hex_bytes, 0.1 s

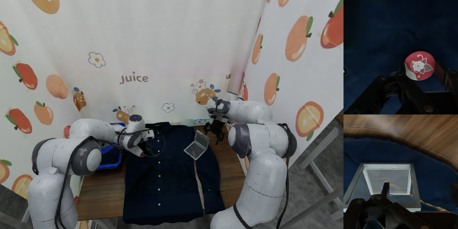R 219 981 714, -32 89 -32, 70 0 -71, 88. L -232 1034 663, -4 100 0, -87 -3 50, 47. Camera 1069, -2 71 70, 100 3 0

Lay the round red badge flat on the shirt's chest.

80080080080080080000081D826823800800800EB4
